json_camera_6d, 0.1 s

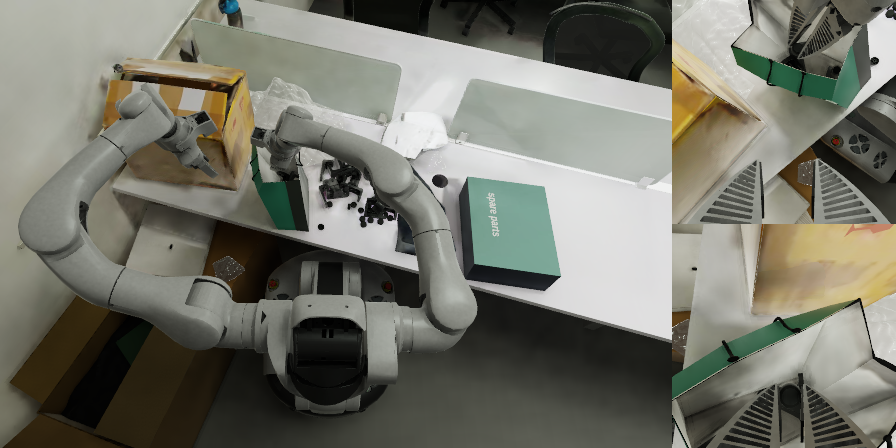R -200 -196 1353, -27 13 95, 31 -93 22, 20. L -365 -164 1191, 12 25 96, 57 78 -27, 47. Camera 1294, 2 -47 -88
{"right": {"position": [-0.200, -0.196, 1.353], "rotation": [-0.911, -0.352, -0.213, 0.307, -0.926, 0.220], "gripper": 0.020}, "left": {"position": [-0.365, -0.164, 1.191], "rotation": [0.816, -0.576, 0.049, 0.565, 0.778, -0.273], "gripper": 0.047}}

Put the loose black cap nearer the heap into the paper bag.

{"right": {"position": [-0.204, -0.193, 1.361], "rotation": [-0.910, -0.353, -0.217, 0.305, -0.925, 0.224], "gripper": 0.000}, "left": {"position": [-0.365, -0.164, 1.191], "rotation": [0.816, -0.577, 0.049, 0.566, 0.777, -0.274], "gripper": 0.048}}
